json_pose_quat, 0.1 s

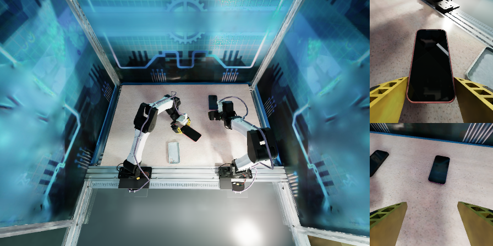R 389 -225 101, 71 17 -69, 23 -97 0, 89. L 290 4 50, -52 -57 -64, -77 63 7, 74. Camera -191 -5 972, 50 1 -87, 0 -100 -1
{"right": {"position": [0.389, -0.225, 0.101], "rotation": [0.046, -0.912, -0.106, -0.394], "gripper": 0.089}, "left": {"position": [0.290, 0.004, 0.050], "rotation": [0.396, 0.402, -0.811, 0.154], "gripper": 0.074}}

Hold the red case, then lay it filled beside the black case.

{"right": {"position": [0.413, -0.248, 0.096], "rotation": [0.029, -0.924, -0.062, -0.376], "gripper": 0.093}, "left": {"position": [0.300, -0.001, 0.088], "rotation": [0.401, 0.456, -0.764, 0.219], "gripper": 0.032}}
